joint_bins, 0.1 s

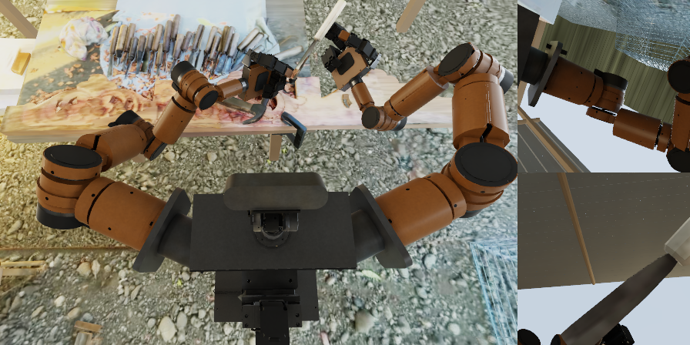R joints -14 52 127 97 -29 -89 100, 588 -232 277, 5 65 76, -67 -54 51, 71, tips -96 -70 152, -118 -142 154, -94 -162 152, -37 -90 43, -19 -109 35. L joints -131 -89 -73 94 -19 -63 79, 451 -99 231, -48 -83 28, 24 -43 -87, 0, tips -98 88 133, -85 95 130, -43 76 98, -37 90 43, -18 109 36. Camera -152 24 1037, 32 0 -95, -1 -100 -1

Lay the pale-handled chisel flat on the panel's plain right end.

129 130 131 130 133 127 126 110 128 128 128 130 131 128 131 132 128 128 128 128 128 128 128 128 128 128 128 128 128 128 0 128 128 128 128 128 128 128 128 128 128 128 128 128 128 128
